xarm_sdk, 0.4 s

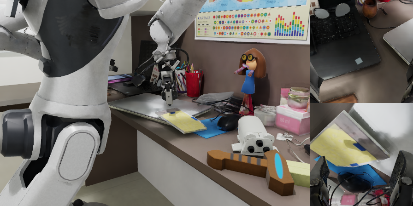R 254 -103 74, 2 -17 -99, 56 82 -13, 90. L 249 349 142, 92 -27 -28, -28 -96 -1, 120. Camera -280 -885 337, 50 82 -27, 86 -52 0
right.set_servo_cartesian([254.5, -102.8, 73.8, -172.7, 6.3, 146.3])
right.set_gripper_position(633)
left.set_servo_cartesian([249.5, 349.4, 141.6, -179.0, -73.5, -17.3])
left.set_gripper_position(850)

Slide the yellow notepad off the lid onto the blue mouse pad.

right.set_servo_cartesian([256.2, -113.6, 72.6, -170.8, 4.1, 163.9])
right.set_gripper_position(639)
